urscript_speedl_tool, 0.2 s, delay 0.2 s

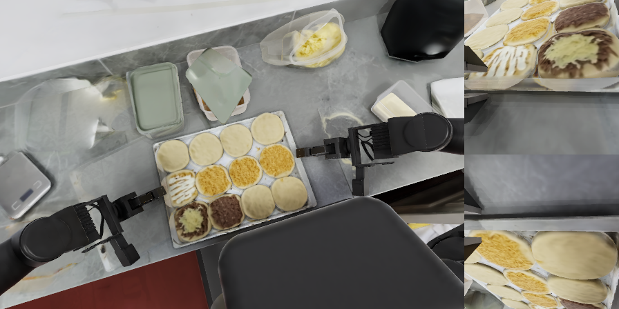R 212 723 200, -73 68 7, -68 -71 -19, 25. L -212 723 81, 58 68 44, -68 70 -19, 24. Camera 754, 0 97 26, 100 0 0

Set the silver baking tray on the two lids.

speedl(in_tool([0.005, 0.006, 0.013, 0.00, 0.00, 0.00]), a=5) # right
rq_move(198) # right
speedl(in_tool([0.005, -0.009, 0.011, 0.00, 0.00, 0.00]), a=5) # left
rq_move(198) # left
